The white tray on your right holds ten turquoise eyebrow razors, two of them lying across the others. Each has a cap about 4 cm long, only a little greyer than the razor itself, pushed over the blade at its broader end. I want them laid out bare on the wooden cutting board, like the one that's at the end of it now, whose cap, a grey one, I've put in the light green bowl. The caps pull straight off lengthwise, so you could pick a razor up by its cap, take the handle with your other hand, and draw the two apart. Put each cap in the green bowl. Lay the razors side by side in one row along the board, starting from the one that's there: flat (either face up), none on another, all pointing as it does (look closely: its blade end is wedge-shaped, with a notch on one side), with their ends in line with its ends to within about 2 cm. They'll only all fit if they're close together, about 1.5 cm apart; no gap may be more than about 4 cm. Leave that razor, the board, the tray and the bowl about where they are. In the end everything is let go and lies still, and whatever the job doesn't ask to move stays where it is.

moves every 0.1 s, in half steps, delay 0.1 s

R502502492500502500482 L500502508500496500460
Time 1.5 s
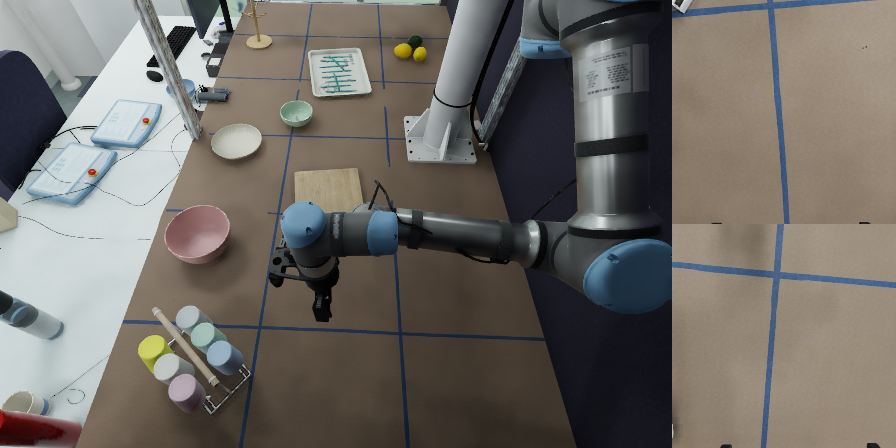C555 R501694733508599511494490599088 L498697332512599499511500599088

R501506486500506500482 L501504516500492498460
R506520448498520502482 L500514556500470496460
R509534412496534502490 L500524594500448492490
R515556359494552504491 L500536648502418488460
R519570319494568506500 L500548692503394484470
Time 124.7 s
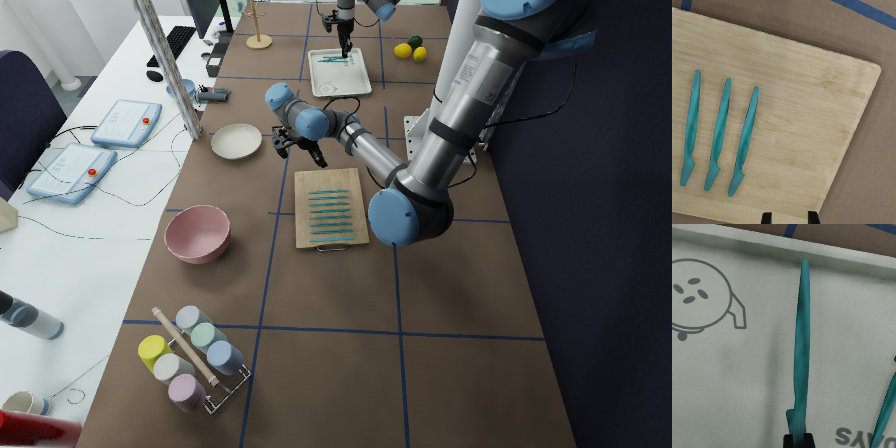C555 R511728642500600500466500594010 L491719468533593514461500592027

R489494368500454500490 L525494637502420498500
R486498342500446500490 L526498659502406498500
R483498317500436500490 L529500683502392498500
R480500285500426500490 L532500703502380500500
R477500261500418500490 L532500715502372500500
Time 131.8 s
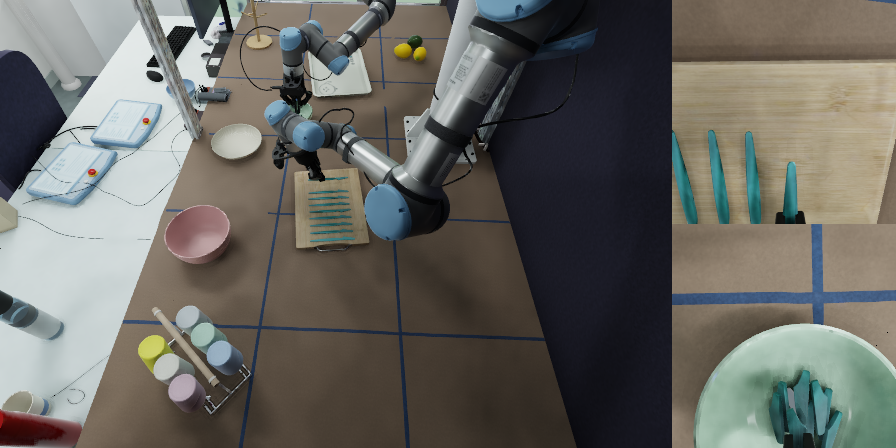C555 R461739559500600500400500504009 L489735461537593503493500600009

hold
hold
hold
hold
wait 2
R500502502500500500514 L500502502
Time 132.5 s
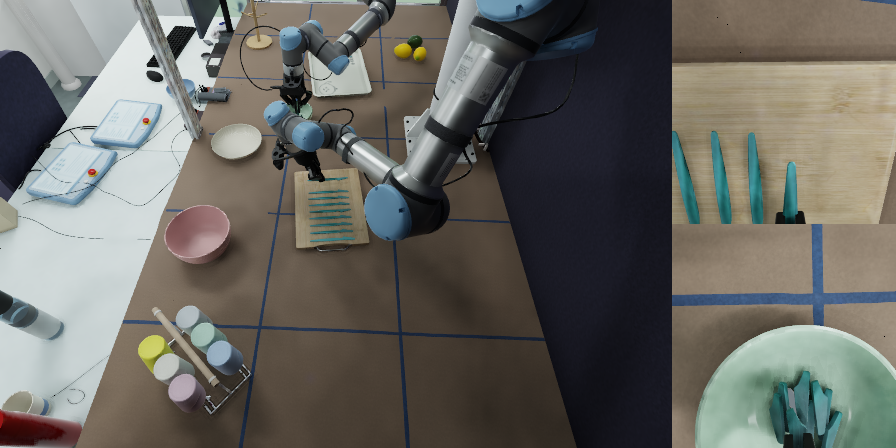C555 R461738559500600500400500504009 L489735460537593503493500600009

R500502502500500500512
R500500502500500500512 L500512502
R500498500500500500512 L500520500
R500472502500500500510 L500528500
R500446502 L502536500
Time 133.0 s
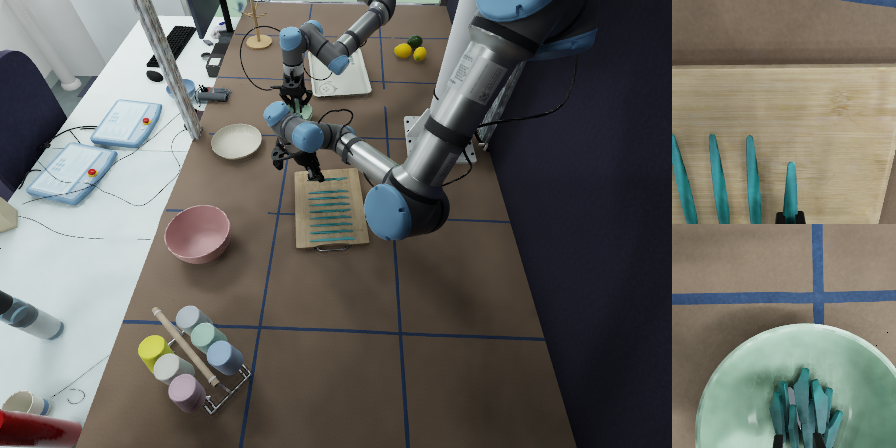C555 R462738559500600500400500504022 L489736461537593503492500600009

R503434524500490500500 L502536500
R508432548500482500500 L502534500
R518448599500458500500 L502528500
R526466647500440500500 L502522500
R533480691500420500500 L502516500
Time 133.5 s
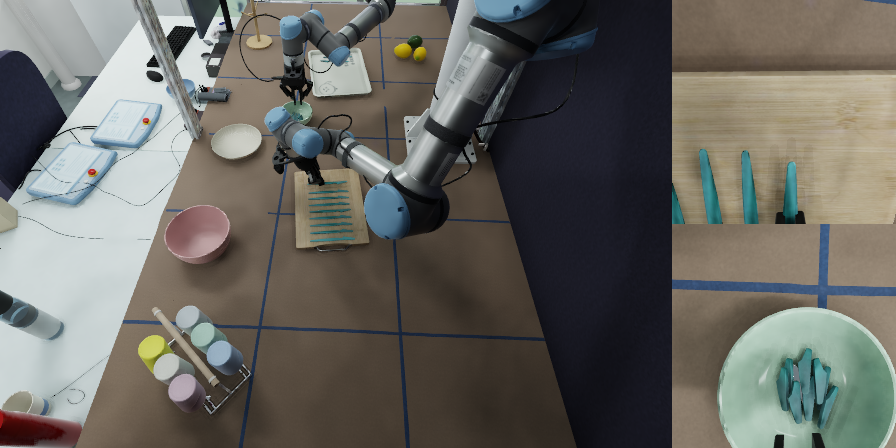C555 R463730564500600500400500496021 L489740461537593503492500600009

R541490723500408500500 L502512500
R543494740500400500500 L502508500
R546494750500396500500 L502506500
R548496756500392500500 L502504500
R548496758500392500500
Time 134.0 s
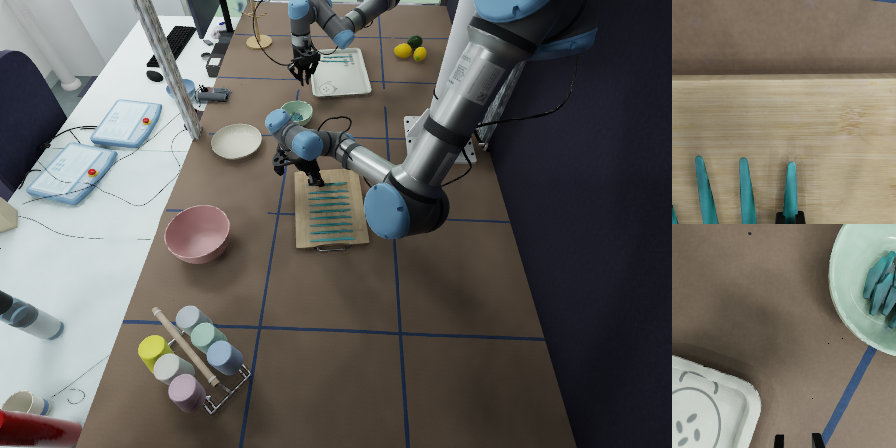C555 R468729597500600500413500451021 L489742461537593503492500600009

R548498758500392500500
R548502758500392500500
R548528756500392500500
R548552754500392500500
R545556730500402500500
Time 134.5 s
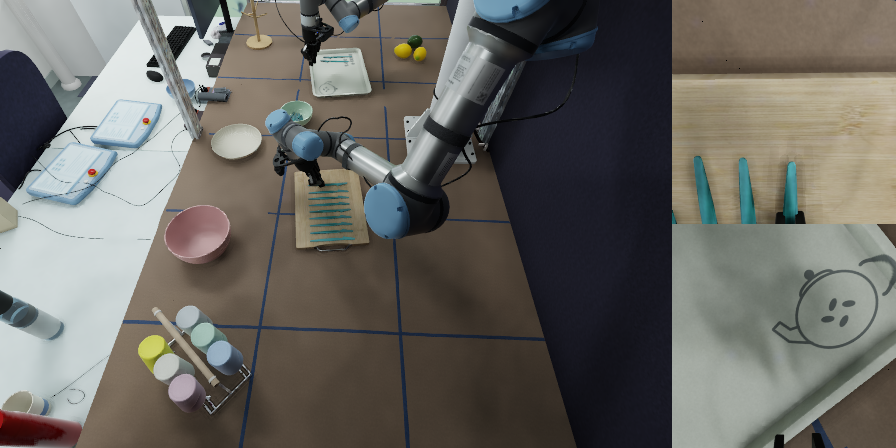C555 R475730637500600500453500412021 L489742461537593503493500600009

R540552709500414500500
R530536655500436500500
R522522609500456500500
R513512566500474500500
R507506536500486500500
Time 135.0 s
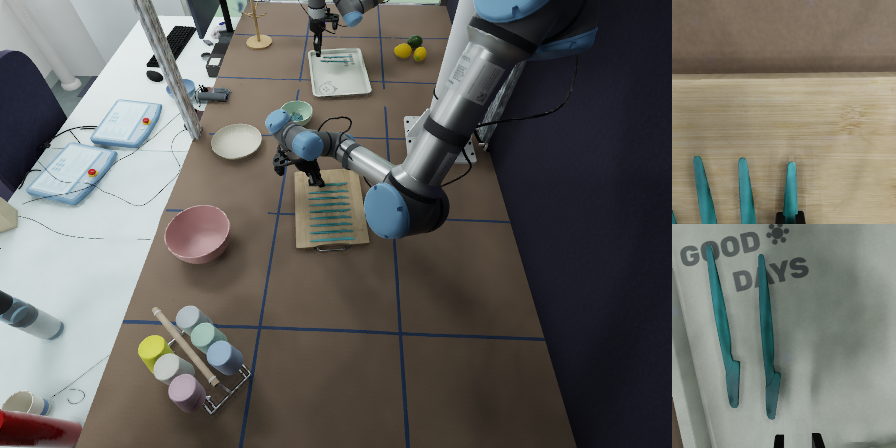C555 R481737664500600500492500400021 L489742461537593503493500600009

R503502520500492500500
R500502510
R500500506
hold
hold
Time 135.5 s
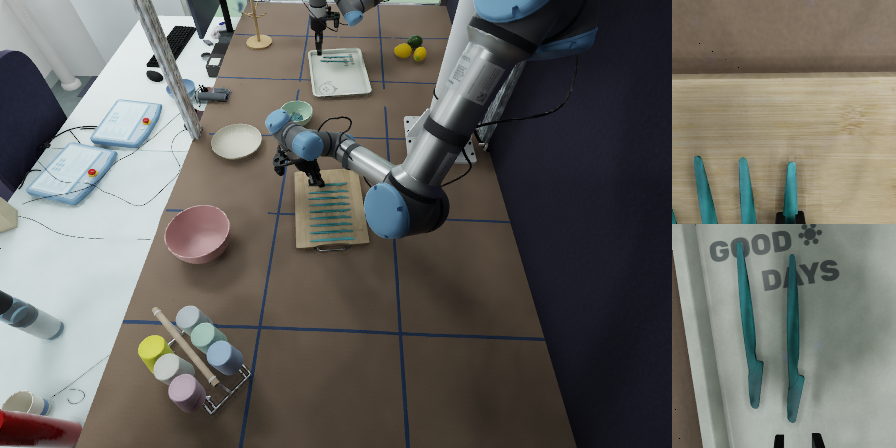C555 R481737668500600500497500400021 L489742461537593503493500600009

hold
hold
hold
R504508498 L500500500500500500514
R506514498 L500500500500500500507
R518536497 L500498500500500500507
